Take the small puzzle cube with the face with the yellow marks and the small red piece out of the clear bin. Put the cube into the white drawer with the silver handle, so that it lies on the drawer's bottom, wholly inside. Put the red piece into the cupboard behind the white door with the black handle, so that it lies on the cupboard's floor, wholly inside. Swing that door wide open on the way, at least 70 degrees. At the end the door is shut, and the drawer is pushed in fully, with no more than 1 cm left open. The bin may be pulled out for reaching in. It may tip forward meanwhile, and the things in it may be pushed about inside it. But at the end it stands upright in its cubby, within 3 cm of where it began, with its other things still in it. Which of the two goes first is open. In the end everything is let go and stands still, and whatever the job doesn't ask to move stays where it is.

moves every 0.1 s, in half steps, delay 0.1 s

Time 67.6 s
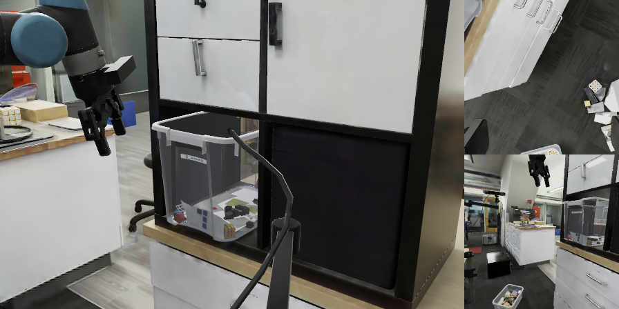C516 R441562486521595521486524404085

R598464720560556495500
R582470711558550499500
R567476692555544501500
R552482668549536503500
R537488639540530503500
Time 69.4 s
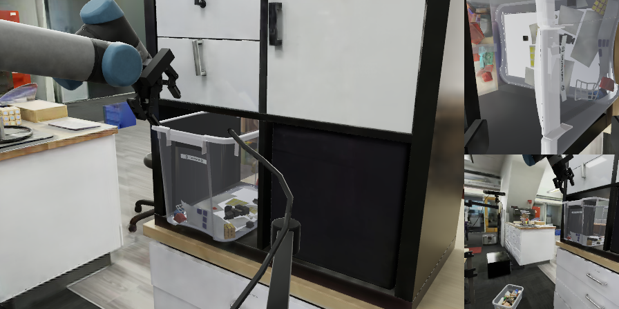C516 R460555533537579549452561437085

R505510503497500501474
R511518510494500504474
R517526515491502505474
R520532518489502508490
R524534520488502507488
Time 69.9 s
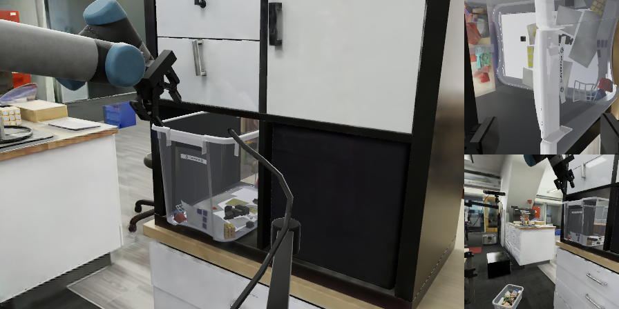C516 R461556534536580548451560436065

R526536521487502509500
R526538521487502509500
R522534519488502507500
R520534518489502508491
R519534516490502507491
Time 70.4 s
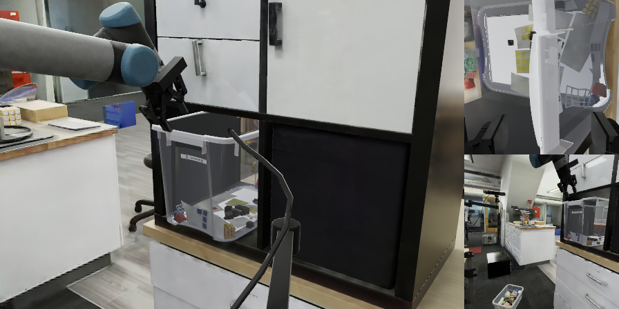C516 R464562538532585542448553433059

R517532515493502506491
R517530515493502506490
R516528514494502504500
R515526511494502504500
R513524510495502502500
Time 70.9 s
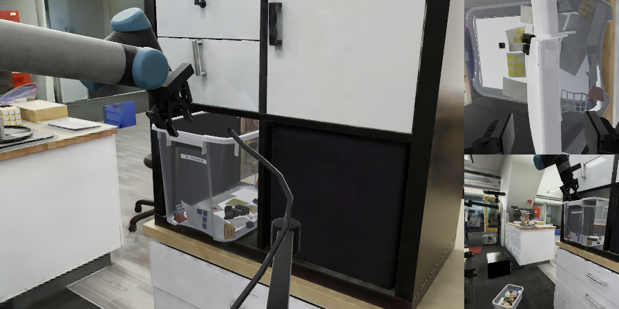C516 R467566540530587539446549432050

R511522510
R509520509
R508520506
R508518506
R506516505
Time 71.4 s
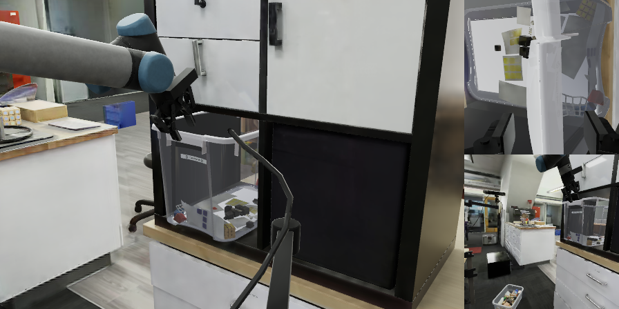C516 R468569542530588537446548431049

R506514505
R505512504
R505512504
R505510503
R505510503
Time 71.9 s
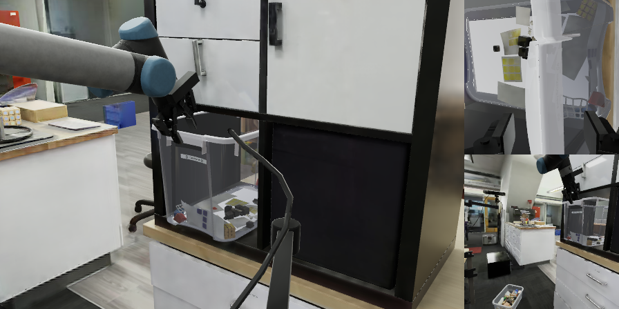C516 R469571543530588537446548431049

R505508503
R504508502499500502500
R504508502
R504508502
R504508502
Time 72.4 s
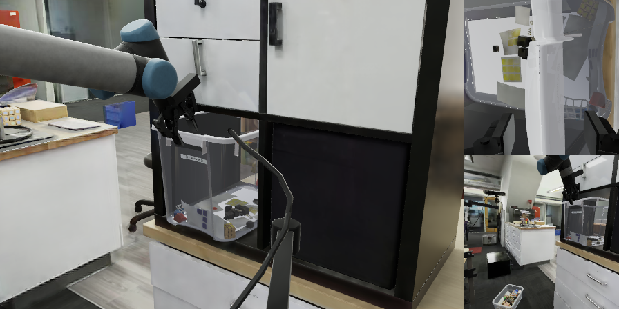C516 R469572543529588537445547431049

R504510502
R505510503
R506508501
R506508501
R504506500500500500460
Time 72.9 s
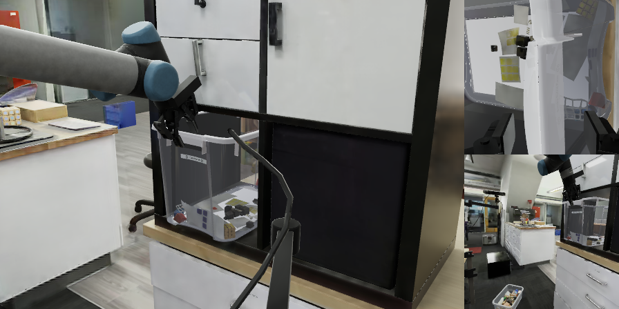C516 R470574544529588537445547431049

R504504500500500500460
R503502499500500500460
hold
R503500499500500500465
R503500499500500500480
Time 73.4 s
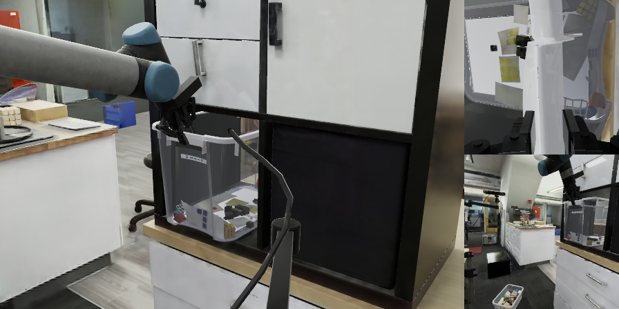C516 R470574544529588537445547431019

R503500499500500500481
R503500499500502500481
R503500499500502500481
hold
hold
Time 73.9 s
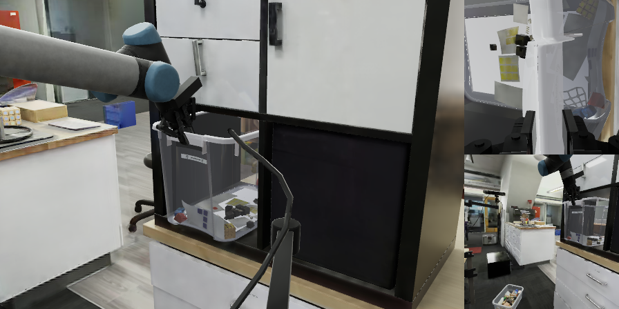C516 R470574544529588537445547431018

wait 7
R493500490
R485500480
R480500468
R476500462500498500490
R473498459
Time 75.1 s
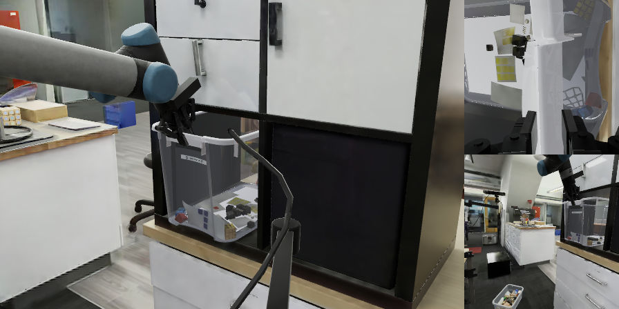C516 R469575542529588536445547431018

R474496461
R472494460
R471494462501496498490
R469492461
R469492459
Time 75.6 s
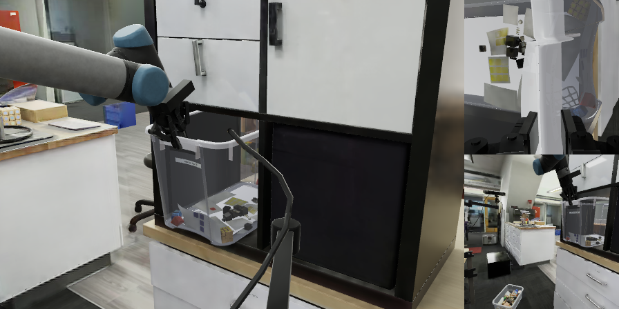C516 R466575536529589536445546430017

R469492459
R469492461
R471492462
R471490462
R469490461503496499490
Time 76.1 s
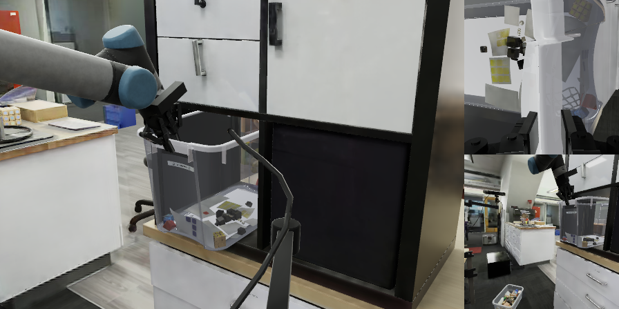C516 R462576530529589536446546430017

R469490461
R469490459
R471490462
R471490462
R471492462
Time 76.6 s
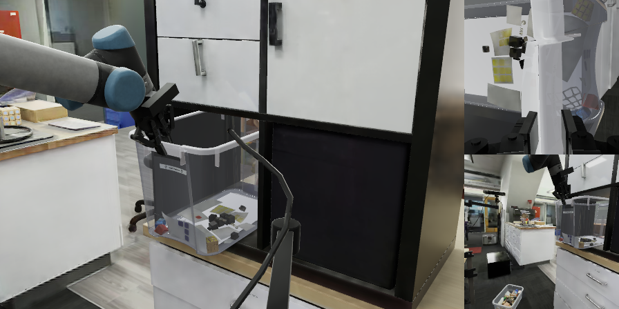C516 R458575524528589537446546429017

R469492461
R469492461
R468492461503496499490
R470492464
R470494464
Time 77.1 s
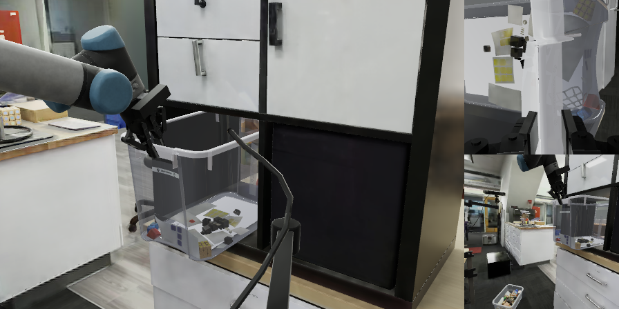C516 R454576518528589537447546429017

R470496464506498496490
R471500462506498496490
R469500461507498494490
R471502462507498494490
R472506465508498493490
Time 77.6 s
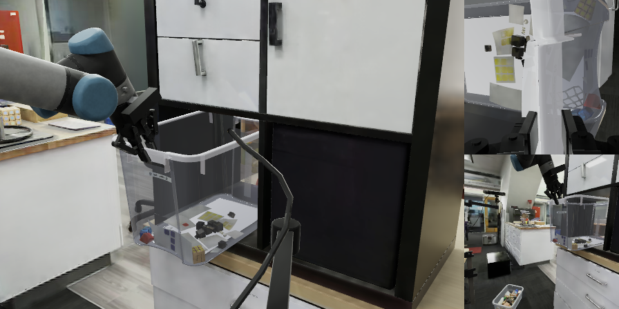C516 R450576512528588538448548429017

R473512468511498492490
R472516469512498493490
R474518470513498491490
R478512476511498492490
R479512479511498492490
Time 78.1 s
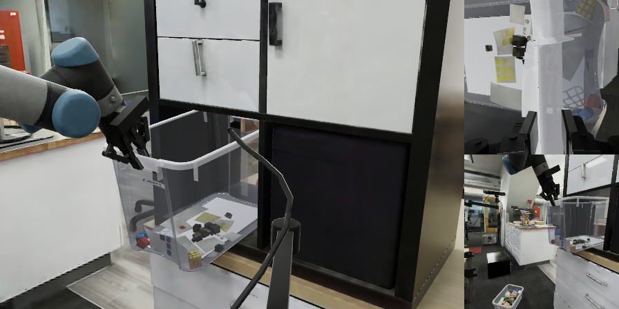C516 R447579507531585542450553431018

R480512482511498492490
R482514483511498492490
R483514483511498492490
R483514483510500493490
R484512486510500493490
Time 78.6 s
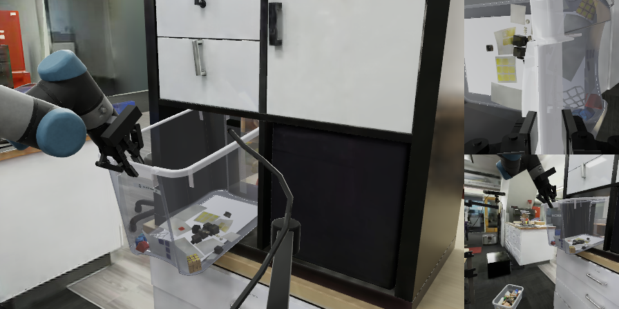C516 R445582504534582546452557434018

R486510487509500495490
R487508490507498494490
R489506490507498494490
R489506490507498494490
R488506492506498496490
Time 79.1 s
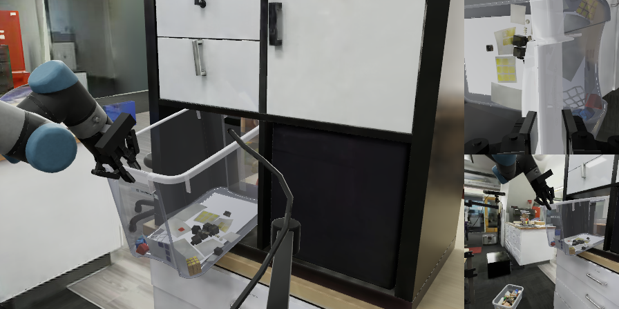C516 R443585502536579549453561436018

R490504493506500496490
R490504493506500496490
R491502496506500496490
R491502496506498496490
R491502496
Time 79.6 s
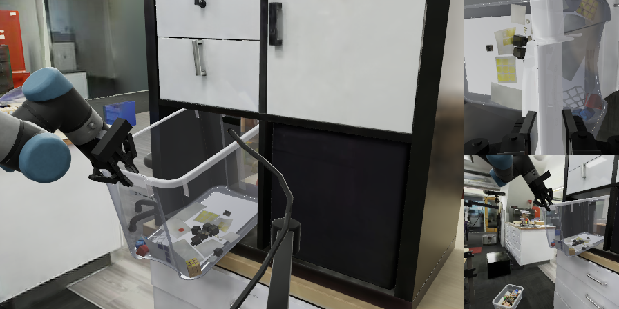C516 R442586501537578551454563437018

R493500497
R493500497
R493500497
R493500497504500497490
R493502497
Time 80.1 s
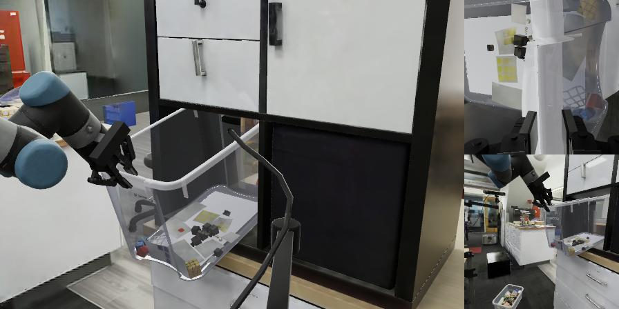C516 R442587500538577552455564438018

R491502496
R491502496504500497490
R491504496
R491504496504498497490
R493504497
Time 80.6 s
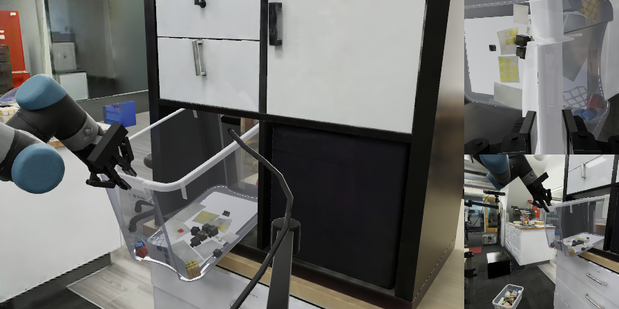C516 R441587499539576553455566439018

R493502497
R495502497
R494502499
R494502499
R494502499
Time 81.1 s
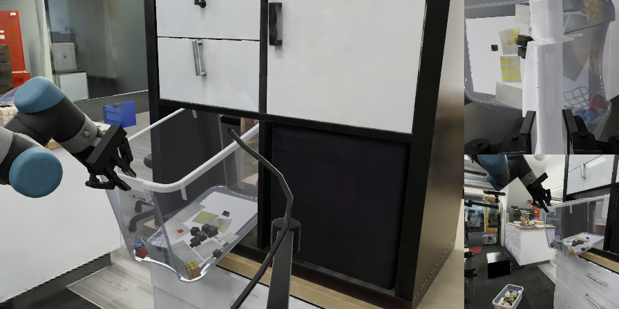C516 R441588499540575554456567440018

R494502499
R494502499
R494500499
R494500499500500500529
R496500500500500500529
R496502500500500500529
R496502500500500500529
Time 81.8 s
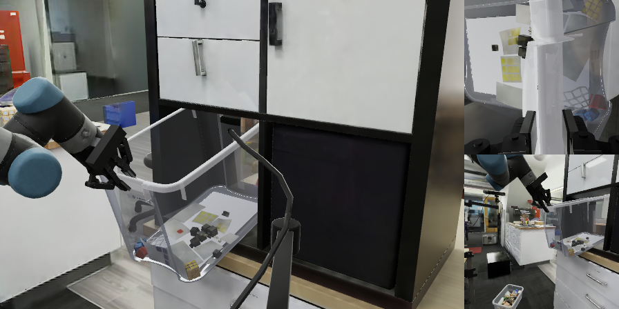C516 R441588499540575554456567440022

R496500500500498500522
R496500500500498500507
hold
hold
hold
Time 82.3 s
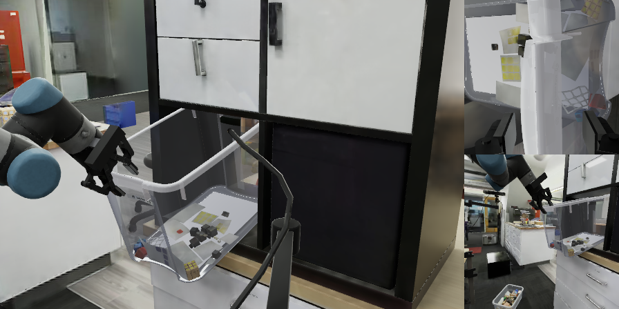C516 R441588499539574554456567440047

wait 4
R488476483
R476452467
R464428450
R456414438
R465430448
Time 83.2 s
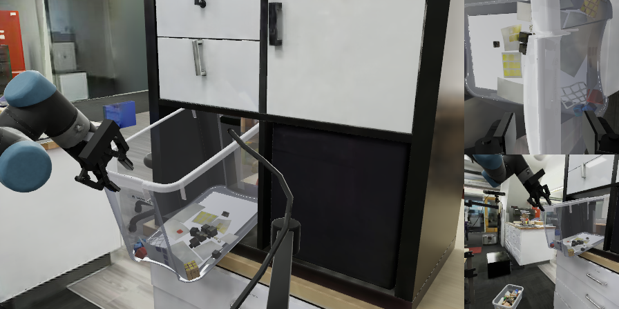C516 R438583496539575554457567439047

R476452462
R487474476
R493488486
R499494493
R500498496
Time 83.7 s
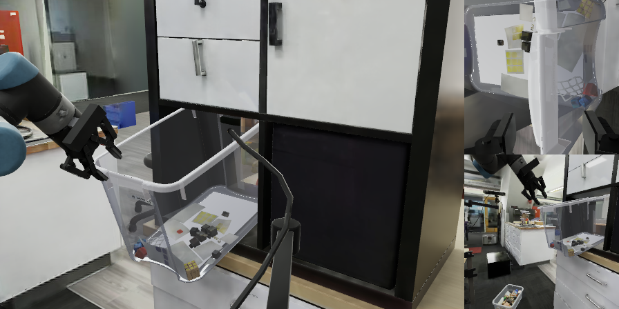C516 R434576491539574554457567439047

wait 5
R503498504
R514488509500496496500
R528472515501490489500
R548450525500482480500
R569428532499474473500
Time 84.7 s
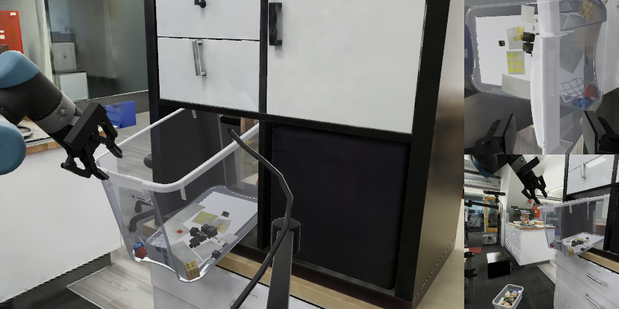C516 R435575491539574554458567439047

R588406539497468463500
R606388543497462454500
R622372546494458446500
R635358546493454439500
R647346545490450431500
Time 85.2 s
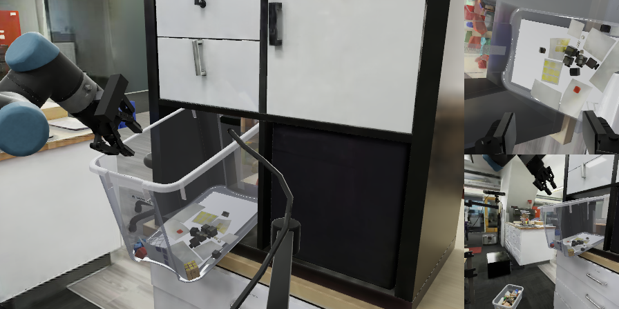C516 R448561496543567560483572433047

R655338542488450426500
R660334535485448420500
R664332528482450416500
R662332521479452413500
R660334513478454410500
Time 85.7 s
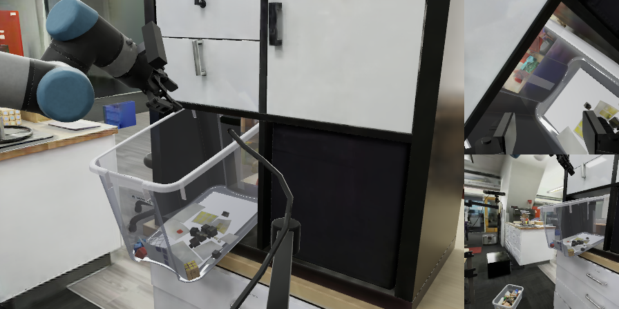C516 R471538502549554569528565429047

R653340503477458412500
R645346497475460411500
R635356490475464416500
R624368485476468418500
R611382484476472425500
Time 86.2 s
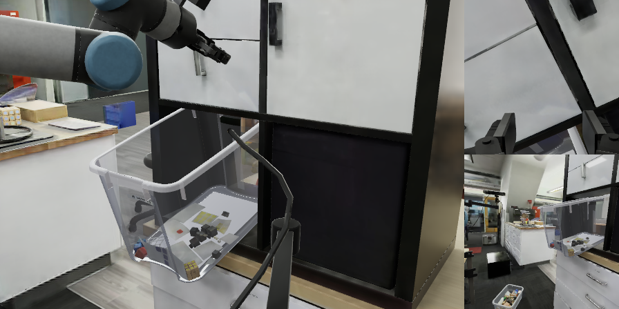C516 R493515503554539575567535434047

R597396481479478433500
R581414483481482442500
R565430484484486453500
R547450489487490465500
R530466492493494477500
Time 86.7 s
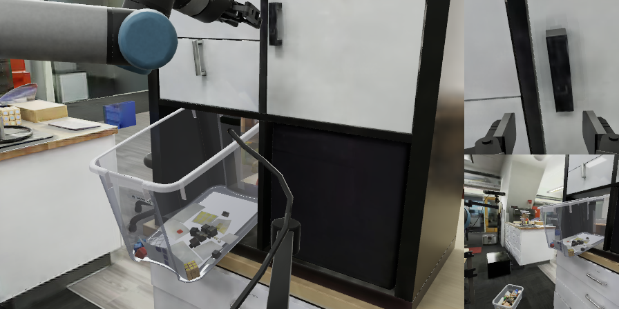C516 R507501500556528578580503440047

R517480497495496487500
R510488498497498492500
R504492500
R504494502
R502496501
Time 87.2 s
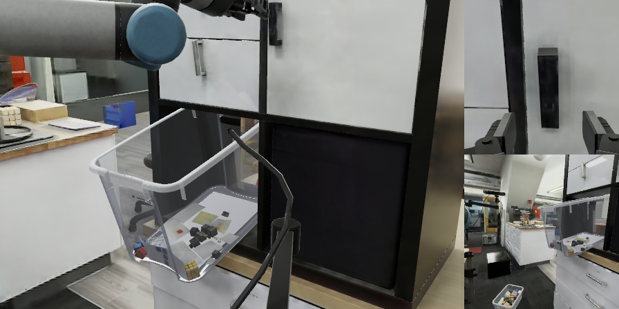C516 R510498499557526578581495442047

hold
hold
hold
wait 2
R507506510502500501489
R513510519502500501489
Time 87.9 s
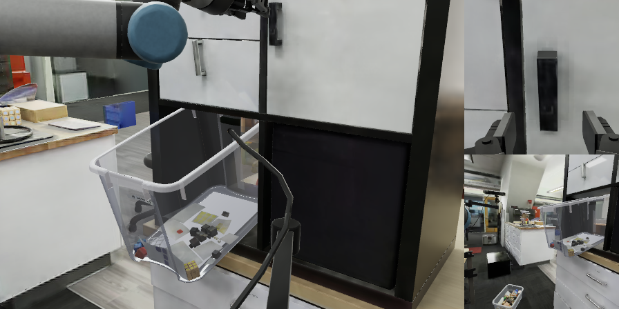C516 R510497499557526578581494442047

R520512527502502501489
R522512533
R521512534
R521512534
R518510533
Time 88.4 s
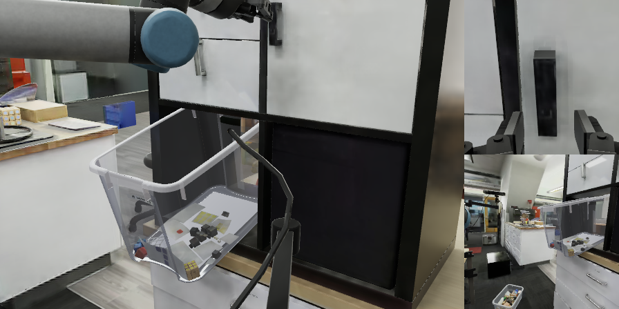C516 R513499503557526578581495442036

R515508529
R514508526
R513506524
R511506523
R510506520
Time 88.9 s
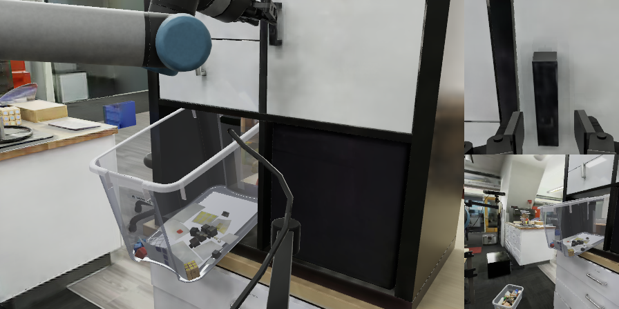C516 R516501507558526578581496441036

R510504520
R509504518
R508504517
R507502514
R505502513
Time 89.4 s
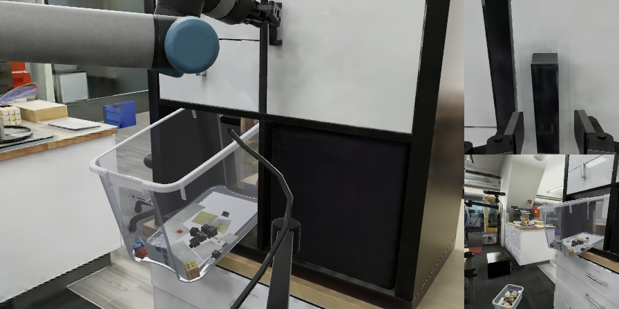C516 R518501509558526578581496441036

R505502513
R505502513
R504502511
R504502511
R504502511
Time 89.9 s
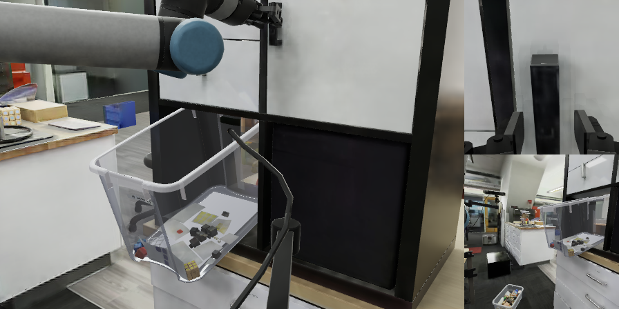C516 R519502510558526578581496441036

R502500510
R502500510
R502500510
R502500510
R502502510
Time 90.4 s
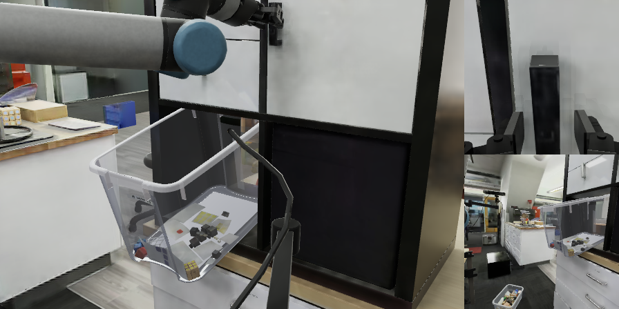C516 R520502511558526578581496441036

R502502510
R502502510
R502500510
R501500507500500500487
R499498506500500500487
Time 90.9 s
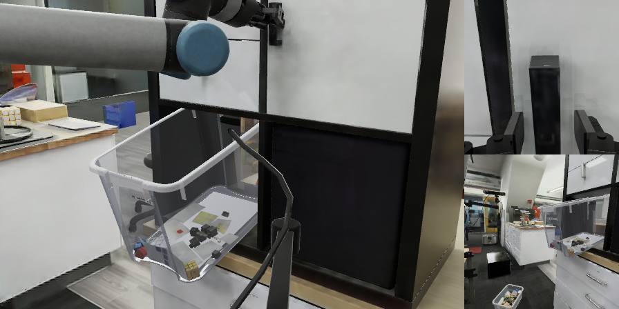C516 R520503512558526578581496441036

R500500504500500500487
R498500504
hold
hold
hold
